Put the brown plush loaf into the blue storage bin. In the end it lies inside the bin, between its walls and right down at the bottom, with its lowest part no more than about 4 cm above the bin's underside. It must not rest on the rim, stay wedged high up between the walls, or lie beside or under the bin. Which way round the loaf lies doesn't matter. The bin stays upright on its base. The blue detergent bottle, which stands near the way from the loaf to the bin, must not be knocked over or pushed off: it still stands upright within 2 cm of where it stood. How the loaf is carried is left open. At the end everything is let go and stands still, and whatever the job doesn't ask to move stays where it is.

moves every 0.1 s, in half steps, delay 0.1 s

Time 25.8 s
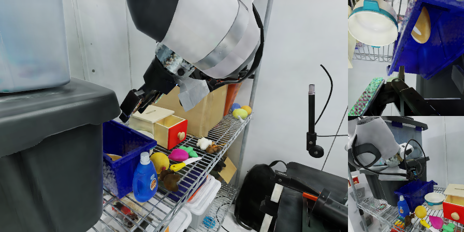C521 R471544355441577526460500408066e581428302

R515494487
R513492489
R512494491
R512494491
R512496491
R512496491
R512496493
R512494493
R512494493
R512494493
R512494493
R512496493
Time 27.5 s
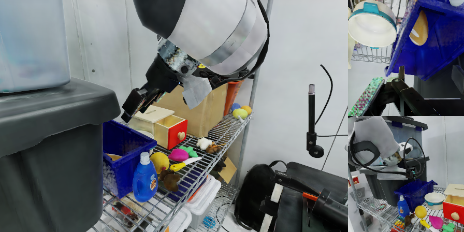C521 R473544354442578524462500407066e583427300

R502500498
hold
hold
hold
hold
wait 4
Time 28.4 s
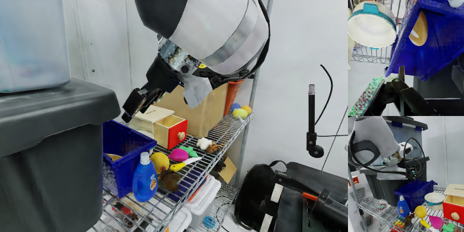C521 R473544353442578524463500407066e583427300

hold
hold
hold
hold
hold
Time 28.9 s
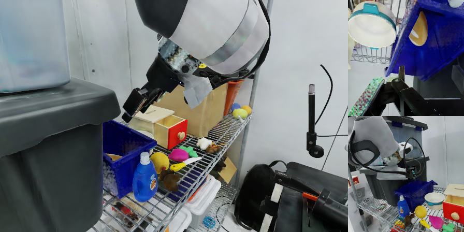C521 R473544353442578524463500407066e583426300

hold
hold
hold
hold
hold
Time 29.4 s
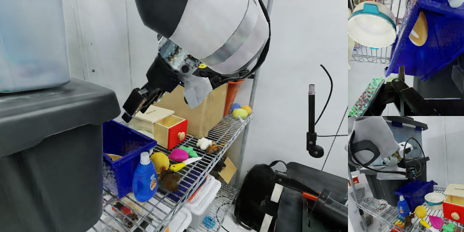C521 R473544353442578524463500407066e583426300

done
